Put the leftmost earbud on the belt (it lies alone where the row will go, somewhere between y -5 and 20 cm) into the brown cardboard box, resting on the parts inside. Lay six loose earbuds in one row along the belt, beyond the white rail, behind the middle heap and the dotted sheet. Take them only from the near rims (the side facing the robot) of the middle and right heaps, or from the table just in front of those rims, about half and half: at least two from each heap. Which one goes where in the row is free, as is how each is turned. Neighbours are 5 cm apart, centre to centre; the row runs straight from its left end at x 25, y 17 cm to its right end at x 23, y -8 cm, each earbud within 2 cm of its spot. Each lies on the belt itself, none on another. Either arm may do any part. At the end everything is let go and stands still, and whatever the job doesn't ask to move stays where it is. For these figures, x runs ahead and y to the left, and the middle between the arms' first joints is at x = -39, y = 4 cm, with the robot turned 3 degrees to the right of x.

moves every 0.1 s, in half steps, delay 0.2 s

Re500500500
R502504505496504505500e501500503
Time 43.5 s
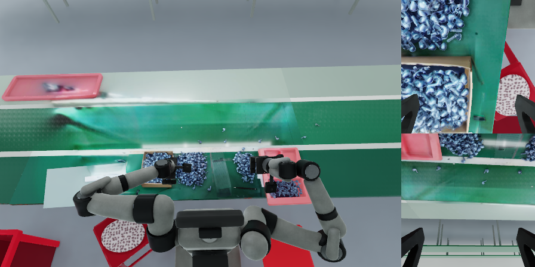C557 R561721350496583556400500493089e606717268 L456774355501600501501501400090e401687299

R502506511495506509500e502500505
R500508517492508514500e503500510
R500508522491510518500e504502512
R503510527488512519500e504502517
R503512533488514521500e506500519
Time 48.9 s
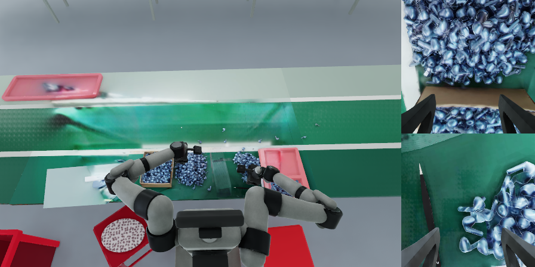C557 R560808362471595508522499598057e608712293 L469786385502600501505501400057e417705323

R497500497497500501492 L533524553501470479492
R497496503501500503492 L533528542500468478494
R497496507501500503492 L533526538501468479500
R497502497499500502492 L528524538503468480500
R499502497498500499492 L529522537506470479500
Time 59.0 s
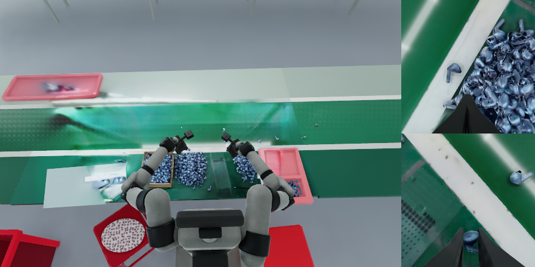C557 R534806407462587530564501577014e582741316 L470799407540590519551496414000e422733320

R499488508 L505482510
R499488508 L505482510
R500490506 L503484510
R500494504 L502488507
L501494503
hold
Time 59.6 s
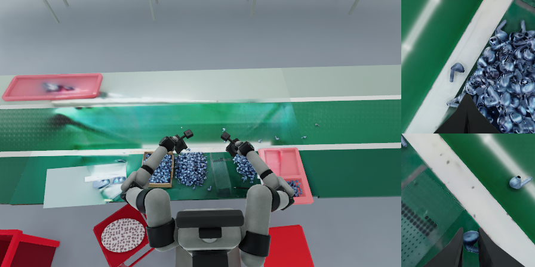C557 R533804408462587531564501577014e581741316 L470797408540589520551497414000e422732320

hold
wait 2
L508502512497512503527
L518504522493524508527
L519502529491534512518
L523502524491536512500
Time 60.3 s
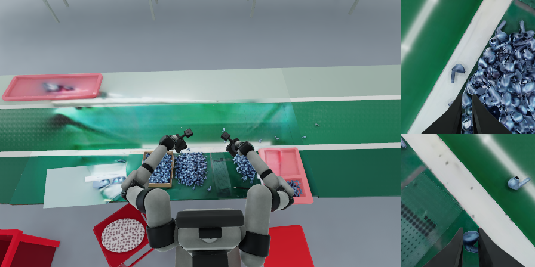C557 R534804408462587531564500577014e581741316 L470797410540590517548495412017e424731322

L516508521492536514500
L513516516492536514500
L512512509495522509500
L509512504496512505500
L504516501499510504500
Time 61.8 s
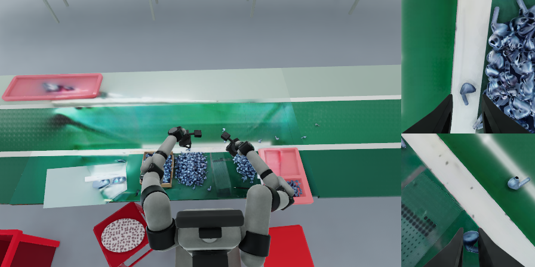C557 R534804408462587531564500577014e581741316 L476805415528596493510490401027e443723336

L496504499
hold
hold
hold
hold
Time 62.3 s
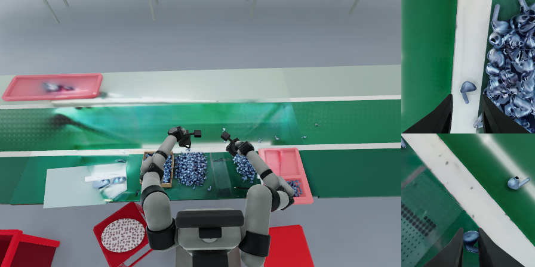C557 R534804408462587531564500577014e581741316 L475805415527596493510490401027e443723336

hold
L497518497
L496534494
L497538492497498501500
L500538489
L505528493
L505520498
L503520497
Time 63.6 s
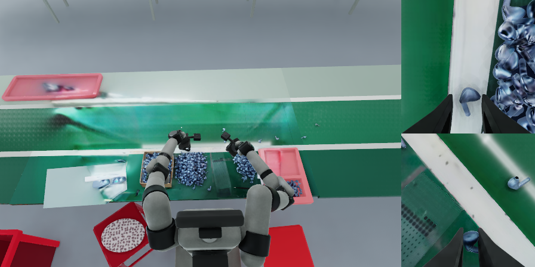C557 R534804408462587531564500577014e581741316 L474814415527596492510489401027e448725338

L501514496500500500495
L501510496500500500495
L503506499500500500492
L501506498500500500492
L501506496500500500492
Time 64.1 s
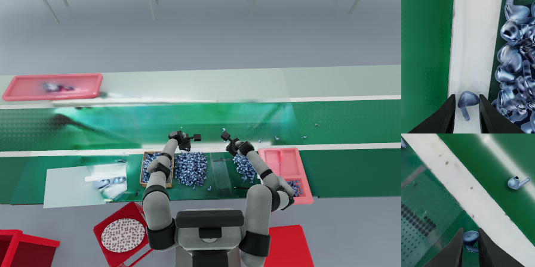C557 R534804408462587531564500577014e581741316 L474815415526596492510489401021e450725338

L501506496500500500493
L501504498500498500495
L503504499501500498495
L503504499501500498506
L503504499
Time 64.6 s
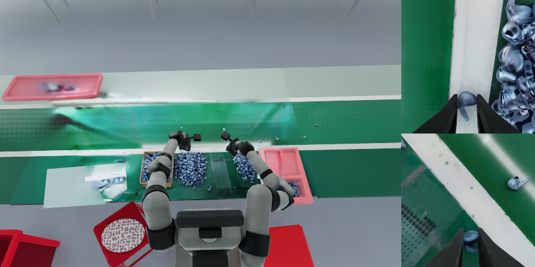C557 R534804408462587531564500577014e581741316 L474816415526596493510490401018e450725338

L501504496
L500504496
L501502496
L501502498
L503502497
L499504497
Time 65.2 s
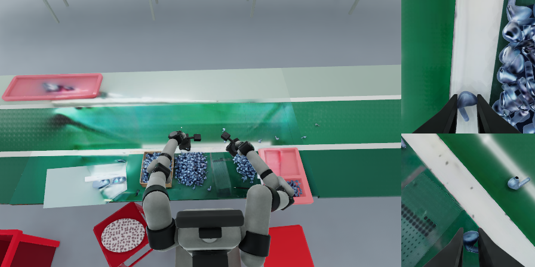C557 R534804408462587531564500577014e581740316 L474816415527596493510490401018e450726338

hold
L500504496
L499502497
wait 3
R492500510 L499486497
R486500520 L499468497
R475498538502502501500 L492440499
R469498548504504501500 L477418504504496500500
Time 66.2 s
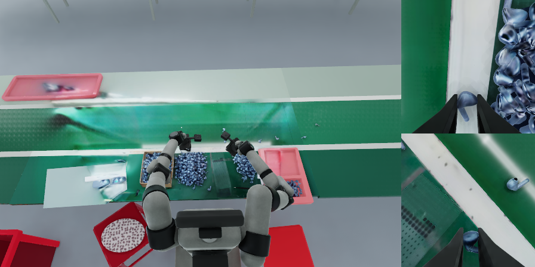C557 R533804410462587532565501576014e580740317 L475815414527596492509489401018e448725337

R466498539503504503500 L474422512507494498500
R469496536503506503500 L461432502507494498500
R476498540506508502500 L453440484505494498500
R476498547506508502500 L444436479507492498500
R481496529504504501500 L455454494506494500500
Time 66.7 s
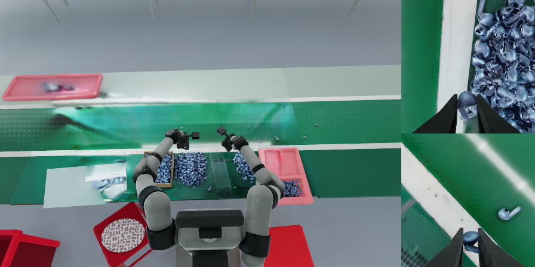C557 R527804419462586535568501573014e572741323 L472803410529595493511490401018e434722332

R480494531506506502500 L455464489507494498500
R479498539506508502500 L453466478508494497500
R474498546506510502500 L437464470508492497500
R477496528506506502500 L446482480504492500500
R480502525506504502500 L451486477505494498500
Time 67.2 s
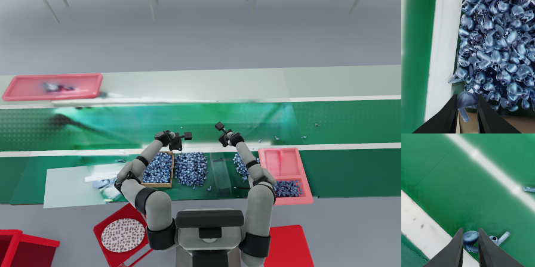C557 R523805427463584540574500568014e563741328 L462794404532595499515494401018e419717324

R485516529504506501500 L457480473508494495500
R482526530502508501500 L438480466508492497500
R477510521 L447486482504492500500
R484506513504502501500 L455484483505494498500
R494514511 L458480476508496495500
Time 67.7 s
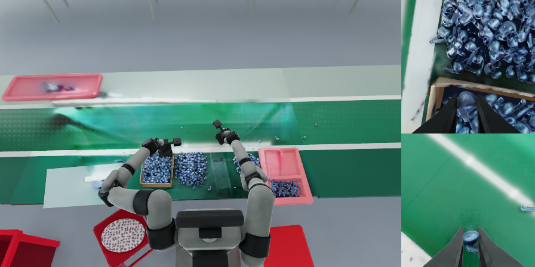C557 R519808434464582544578501563014e554739333 L448794394533594503522495403018e408712313

R500526506503502499500 L440484467508496497500
R497518503 L446488480504494501500
R495510502 L464488487
R497510501 L478488490505500498500
R500512500 L475492488505498498500
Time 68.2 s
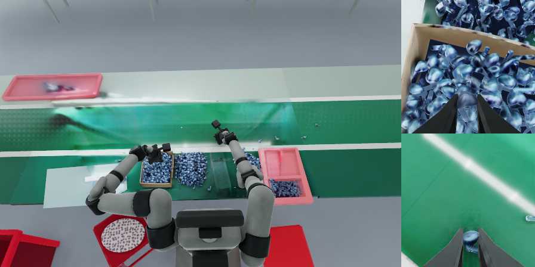C557 R518811436464581546579500562014e550738334 L437794387534594506525497403018e401707305

R499508502 L469492491
R499504502 L482488496
L494486504505500498500
R499502502 L497492507
R499504502 L499494508
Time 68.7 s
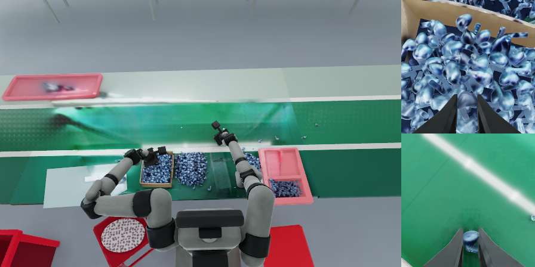C557 R518813436464581546579500562014e549738335 L431795382535593507526497404018e399705301

R499506502 L497496507
R499504502 L493496508
L491498507
R499502502 L491500507
R499504502 L493502508
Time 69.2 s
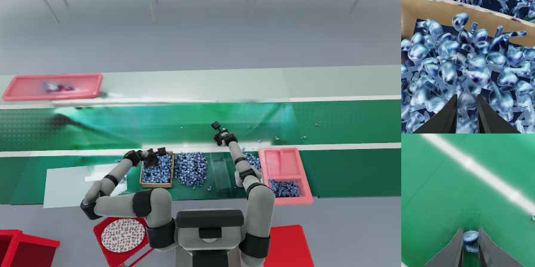C557 R518814436464581546579500562014e548737335 L431796382537593508526498403018e399705301

R497504501500500500526 L495500507502500501526
R498502499500500500526 L493498506502500501526
R498500499500500500517 L496498505502500501517
L499496508
L499496508
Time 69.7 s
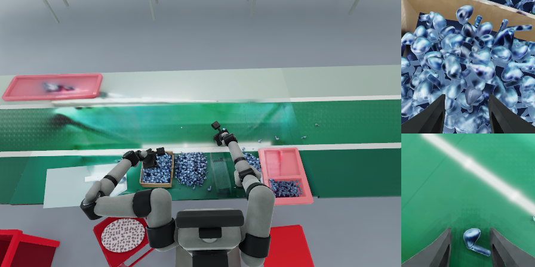C557 R518815436464581546579500561037e547737336 L430796382536593508526498404040e399705301

L499496508
L499496508
L499496508
L499496508
L499496508
L499496508
L499496508
L499496508
L499496508
L499496508
L499496508
L499496508
L499496508
L499496508
L499496508
R500496500 L499482508
R500490500 L499468508
R499484497 L512448502504506501500
R504484495 L520432499503514503500
R507480492 L534448494504524506500
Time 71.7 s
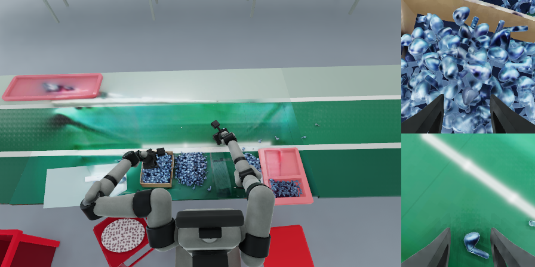C557 R517812437464581547579499562038e548737335 L431795381536593508525498403042e399704300

R506476489 L543476488505530508500
R514474475 L550498480503534510500
R525478462496500499500 L548500480502534507500
R540494445493500495500 L547492490504534506500
R548502435491500495500 L541488494506532507500
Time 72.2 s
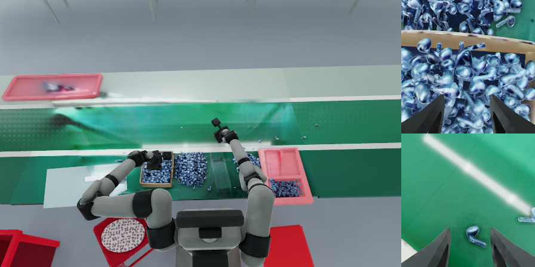C557 R518803435464580548579499562038e555740331 L439792375531595499505498400042e399701300

R536510443491498495500 L530484501507522505500
R538512444491498495495 L528484500505520504495
R539508438489498494495 L525486501505522504495
R541506432489498494500 L532486499505524504492
R547512432488500491500 L533488497507524505493
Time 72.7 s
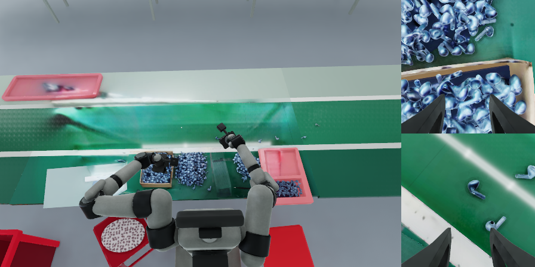C557 R527802422467584543578498563035e568744323 L446793371526596494483498401039e400702301

R544512429488498493500 L531486497507526505495
R543510431488498493500 L530486499507524505500
R544510429488498493500 L528486500507524505500
R541510430488498493500 L530488499507524505500
R543508431488498493500 L530488499507524505500
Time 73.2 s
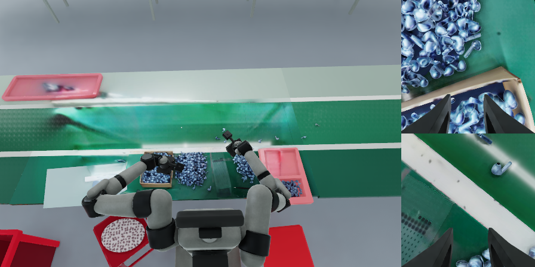C557 R537802406472589536577498564033e580744314 L453794367521597491465499407030e400703302

R546506434489500494500 L531488497507524503500
R545506432489500494500 L531488497507524503500
R544508429488498493500 L530490499507524505500
R544508429491498495500 L533492497507524505500
R544504433493500495500 L535492498507524503500
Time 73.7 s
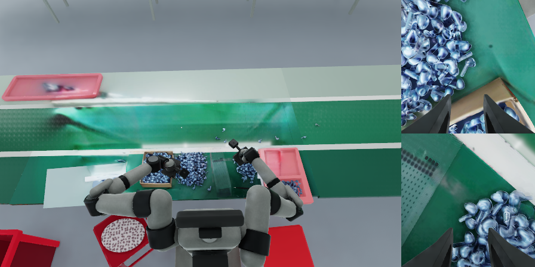C557 R547803390477593528576498565033e590742304 L459796363515598489447499415030e402705304

R544508429493500497500 L534492496507524503500
R541510426494500500500 L534498496509524504500
R541510430 L534504496509524504500
R534514434e534468449 L534504496507522503500
R521512450e527468469 L525500501506516500500
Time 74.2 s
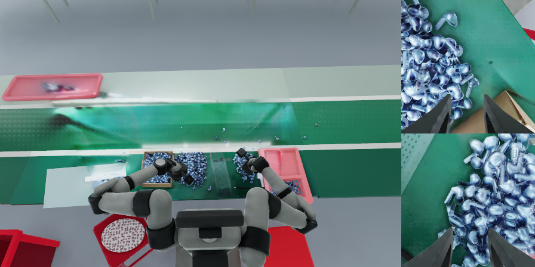C557 R559802375480595526576498565033e598739291 L466799359510599490432500427030e403708306

R519514462 L518506504504510500500
R513514471 L511516506504506501500
R511518470 L510520502502506501500
R509516471 L509514504
R506510479e510482491 L507508509504504500500
